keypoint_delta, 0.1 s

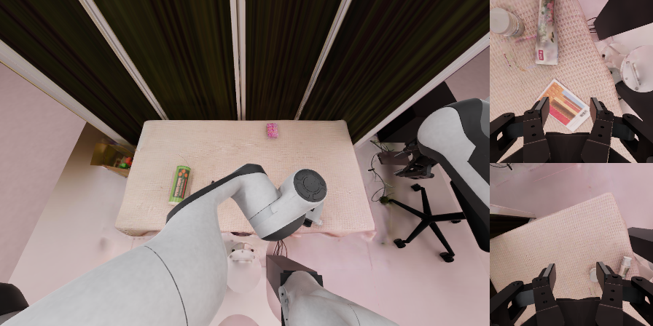R 476 486 207, 4 100 3, -32 5 -95, 50. L 126 652 106, 0 100 3, -44 3 -90, 50. Camera 834, 0 92 40, 100 1 0

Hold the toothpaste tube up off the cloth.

R506502505502501502501500493 L584552501496498494503502490
